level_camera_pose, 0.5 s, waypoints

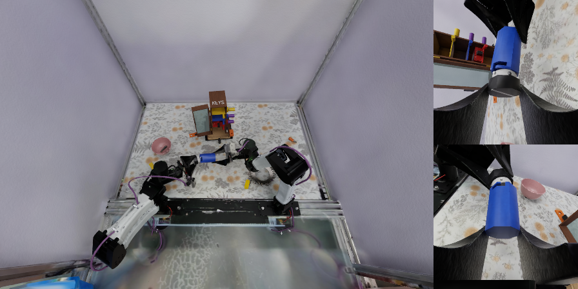R -32 822 405, -99 -1 -11, -10 -26 96, 46. L -130 799 376, 86 18 47, 7 89 -46, 46. Camera 957, -2 86 51, 100 2 0
R492706351401499489490474596046 L468700344586518547507589454046

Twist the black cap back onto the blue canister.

R492706351401499490490474596000 L470699345592522532497587450001
